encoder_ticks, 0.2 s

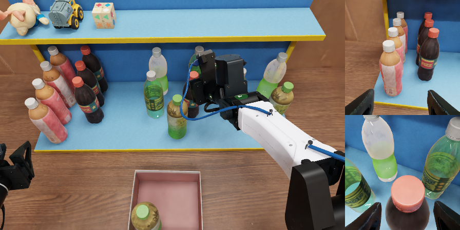R joints 13 103 75 -5 -11 -6, 507 -97 211, 77 37 -52, 43 -90 -1, 50. L joints 33 35 34 -18 26 9, 261 331 276, 95 9 -29, 10 -100 0, 50. Camera 24 -21 741, 56 0 -83, -2 -100 -1
2202,3215,2902,1990,1926,1984,50,2426,2441,2439,1838,2349,2152,50

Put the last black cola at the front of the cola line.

2214,3256,2945,2008,1945,1998,51,2426,2441,2439,1838,2349,2152,51
